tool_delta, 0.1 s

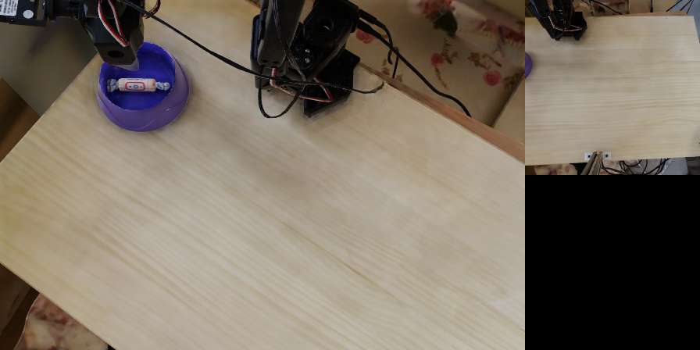R -134 530 293, 0 100 2, 0 2 -100, 29. Camera 593, 0 96 28, 100 0 0

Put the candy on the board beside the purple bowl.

R500516504500501499501
